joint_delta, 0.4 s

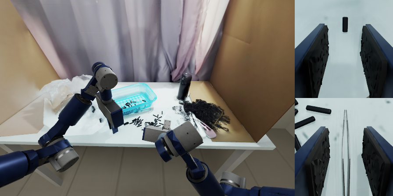R joints -70 113 38 -110 -42 114 42, 474 -84 24, 69 -16 -71, -23 -97 0, 24. L joints -136 -105 132 -88 -27 131 -7, 490 165 20, -3 2 -100, -78 -63 1, 24. Torso joints 342. Base. Head 0 40. Camera 115 1 521, 77 0 -64, 0 -100 0

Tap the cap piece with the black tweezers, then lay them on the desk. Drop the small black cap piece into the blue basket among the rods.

R495496498503501493506499 L502507507499494492497499 B500500500 E500500
